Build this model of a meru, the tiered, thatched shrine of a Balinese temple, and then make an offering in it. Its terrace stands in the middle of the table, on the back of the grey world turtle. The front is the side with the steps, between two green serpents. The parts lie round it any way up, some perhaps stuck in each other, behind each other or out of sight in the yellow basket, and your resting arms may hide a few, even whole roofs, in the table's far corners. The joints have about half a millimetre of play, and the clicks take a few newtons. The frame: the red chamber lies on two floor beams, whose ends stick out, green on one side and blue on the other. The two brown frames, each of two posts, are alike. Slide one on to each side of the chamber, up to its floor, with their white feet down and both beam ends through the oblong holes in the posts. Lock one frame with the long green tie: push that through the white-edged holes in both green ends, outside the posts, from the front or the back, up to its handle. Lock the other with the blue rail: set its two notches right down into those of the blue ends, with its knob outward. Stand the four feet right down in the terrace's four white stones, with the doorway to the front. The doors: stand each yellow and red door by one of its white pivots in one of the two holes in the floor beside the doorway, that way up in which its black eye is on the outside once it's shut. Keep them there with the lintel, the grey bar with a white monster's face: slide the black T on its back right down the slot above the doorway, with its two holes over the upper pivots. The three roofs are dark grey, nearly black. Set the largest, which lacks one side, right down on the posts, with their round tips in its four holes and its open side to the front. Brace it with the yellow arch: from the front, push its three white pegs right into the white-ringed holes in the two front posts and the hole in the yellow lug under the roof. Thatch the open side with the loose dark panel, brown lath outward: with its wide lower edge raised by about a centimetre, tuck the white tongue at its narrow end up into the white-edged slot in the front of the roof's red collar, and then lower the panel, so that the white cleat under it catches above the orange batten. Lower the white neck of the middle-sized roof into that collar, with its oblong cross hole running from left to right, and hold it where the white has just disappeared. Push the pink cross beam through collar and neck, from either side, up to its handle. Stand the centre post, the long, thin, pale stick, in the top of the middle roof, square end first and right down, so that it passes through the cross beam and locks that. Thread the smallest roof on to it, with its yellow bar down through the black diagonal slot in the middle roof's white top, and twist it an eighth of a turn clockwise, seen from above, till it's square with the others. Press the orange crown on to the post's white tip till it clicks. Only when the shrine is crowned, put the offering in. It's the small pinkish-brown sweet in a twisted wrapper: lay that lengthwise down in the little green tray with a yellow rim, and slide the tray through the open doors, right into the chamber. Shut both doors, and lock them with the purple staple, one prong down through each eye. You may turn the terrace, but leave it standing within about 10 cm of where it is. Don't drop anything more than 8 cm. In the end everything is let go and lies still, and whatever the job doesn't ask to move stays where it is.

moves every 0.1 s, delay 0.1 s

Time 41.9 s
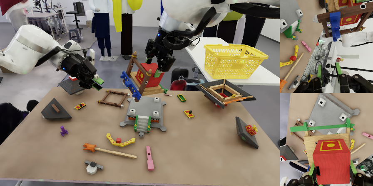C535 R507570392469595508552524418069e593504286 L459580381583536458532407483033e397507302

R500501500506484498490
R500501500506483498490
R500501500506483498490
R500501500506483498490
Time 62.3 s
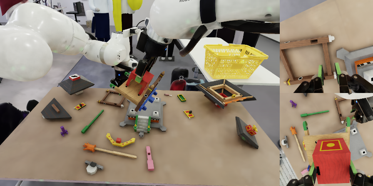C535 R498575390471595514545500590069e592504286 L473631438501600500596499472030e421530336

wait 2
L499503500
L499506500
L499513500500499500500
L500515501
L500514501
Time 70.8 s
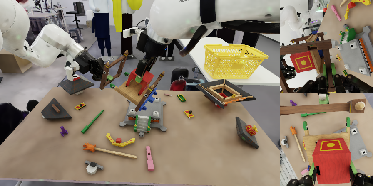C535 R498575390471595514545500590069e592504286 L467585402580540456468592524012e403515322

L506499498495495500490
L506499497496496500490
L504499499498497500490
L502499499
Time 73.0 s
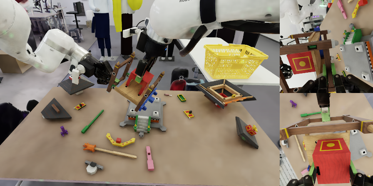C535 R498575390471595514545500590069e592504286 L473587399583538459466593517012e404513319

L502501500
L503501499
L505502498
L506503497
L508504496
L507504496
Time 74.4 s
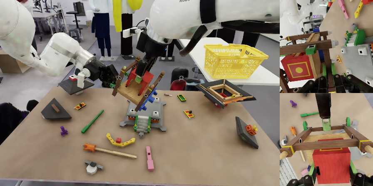C535 R498575390471595514545500590069e592504286 L479590397583538459466593517012e405513318

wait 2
L501500499500500500518
L501500499500500500518
L501500499499500499518
L499500501500500500510
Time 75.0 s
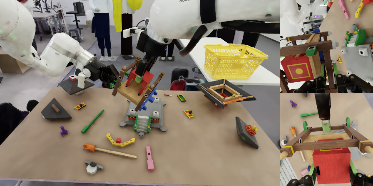C535 R498575390471595514545500590069e592504286 L479590396583537459467593517029e405513317

L498500501
hold
hold
hold
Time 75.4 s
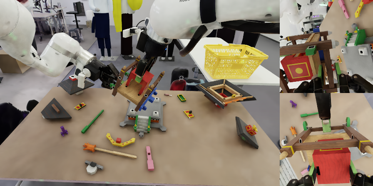C535 R498575390471595514545500590069e592504286 L479590396583538459466593517030e405513318

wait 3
L498500501
L496499502
L492496505
L489495506
L492497504
L493498503
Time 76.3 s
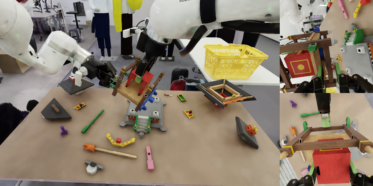C535 R498575390471595514545500590069e592504286 L475588398583538459466593517030e404513318

L494497504
L492496505
L493497504
L497499502
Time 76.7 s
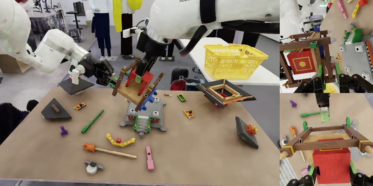C535 R498575390471595514545500590069e592504286 L472587400583538459466593517030e403513319

L496499502
L495498503
L495498503
L498499502
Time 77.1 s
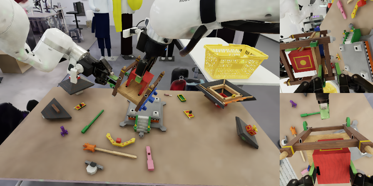C535 R498575390471595514545500590069e592504286 L470586400583538459466593517030e403513319

hold
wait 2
L499501500501502500500
L498502499502504499500
L496505497505508498500
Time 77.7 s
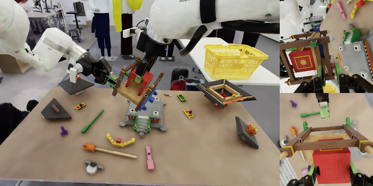C535 R498575390471595514545500590069e592504286 L470586400582538457467592519030e403514320

L494507496507511497500
L492508496508513497500
L492508496508514496500
L492509496509514496500
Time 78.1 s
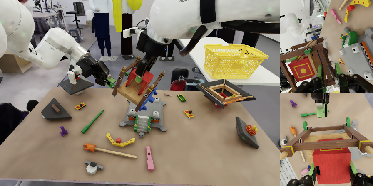C535 R498575390471595514545500590069e592504286 L467590398575540447477591535030e404517325

L492509496509514496500
L492508496508514496500
L493508495508514496500
L493509496508514496500
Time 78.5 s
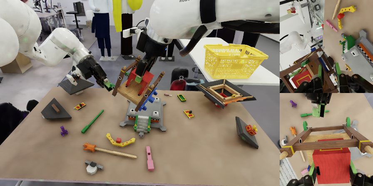C535 R498575390471595514545500590069e592504286 L464593396566543438491586550030e405520329

L492508495509514497500
L491508496509514497500
L492509496509514496500
L493509495508515496500
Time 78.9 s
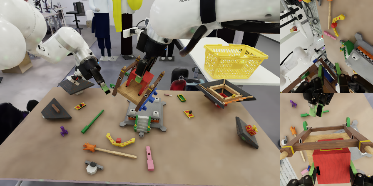C535 R498575390471595514545500590069e592504286 L461597394555548431507579561030e407523332

L493510495508515496500
L492509496509514496500
L492509495509514496500
L492509495509514496500
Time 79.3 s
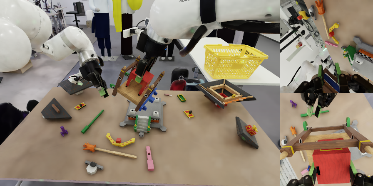C535 R498575390471595514545500590069e592504286 L458600392544553428523571566030e408524333

L493509495509514496500
L492509496509514496500
L491509495510514496500
L493510495510514496500
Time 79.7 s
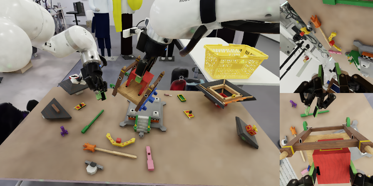C535 R498575390471595514545500590069e592504286 L454604390530561427543559568030e409523332

L493510494509514496500
L493510494508514497500
L493510495509513497500
L493509495509513496500
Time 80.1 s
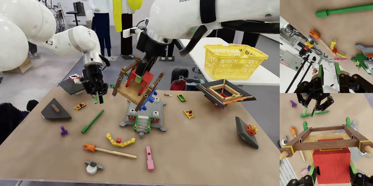C535 R498575390471595514545500590069e592504286 L451608388519569430560548564030e410521329

L492509494509514496500
L492510495509515496500
L493510495510514496500
L492510494509514496500
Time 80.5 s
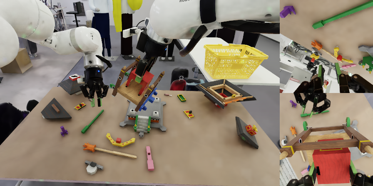C535 R498575390471595514545500590069e592504286 L448611386509577437575537555030e410517323

L491510494509514496500
L493511495509514496500
L493510495510514496500
L492510494509514496500
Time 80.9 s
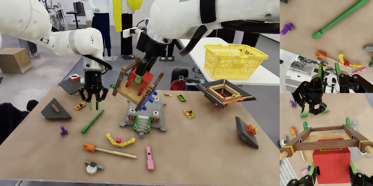C535 R498575390471595514545500590069e592504286 L445615384501584446587525542030e409513316

L492510494509514496500
L493510494509514496500
L493510495510514496500
L492510494510515496500
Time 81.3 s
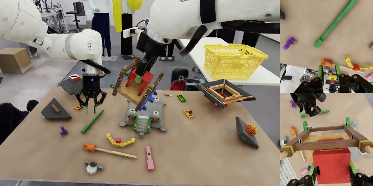C535 R498575390471595514545500590069e592504286 L442619382496591458595516526030e407509308

L492511494509515496500
L493511494509514496500
L493510495509514496500
L493509495509513496500
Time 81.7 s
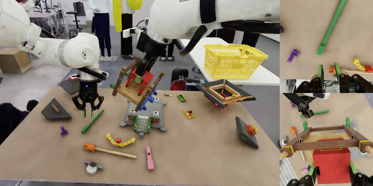C535 R498575390471595514545500590069e592504286 L438623381494595471600508506030e404506300

L493509495509513496500
L493509495509514496500
L493509494509514496500
L493509495509513496500
